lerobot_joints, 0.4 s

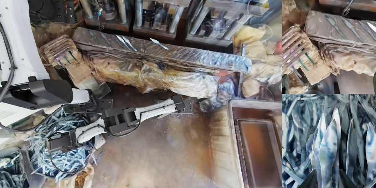R joints 109 166 131 -16 3 3, -202 403 417, -15 61 -77, 97 24 1, 26. L joints 13 76 99 -83 5 11, 273 278 831, 50 2 -87, 1 -100 -1, 98. Camera -136 -4 1216, 29 -5 -96, 0 -100 5
{"right_j1.pos": 108.6, "right_j2.pos": 166.2, "right_j3.pos": 131.1, "right_j4.pos": -15.9, "right_j5.pos": 3.1, "right_j6.pos": 3.2, "right_grip.pos": 26, "left_j1.pos": 13.5, "left_j2.pos": 76.0, "left_j3.pos": 99.0, "left_j4.pos": -83.5, "left_j5.pos": 5.4, "left_j6.pos": 11.2, "left_grip.pos": 100}

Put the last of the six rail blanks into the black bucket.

{"right_j1.pos": 108.6, "right_j2.pos": 158.6, "right_j3.pos": 125.0, "right_j4.pos": -17.7, "right_j5.pos": 3.0, "right_j6.pos": 3.1, "right_grip.pos": 27, "left_j1.pos": 13.5, "left_j2.pos": 76.0, "left_j3.pos": 99.0, "left_j4.pos": -83.5, "left_j5.pos": 5.4, "left_j6.pos": 11.2, "left_grip.pos": 100}
